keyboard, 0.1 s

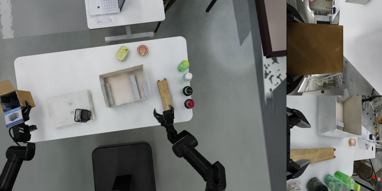R 133 1251 -2, -20 66 73, 97 1 26, 86. L -747 1195 25, -37 26 89, -92 -1 -38, 104. Camera 1366, 1 100 6, 100 -1 0

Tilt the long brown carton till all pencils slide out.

R> d6 f7 w4 q1 j1 z7 L> x41
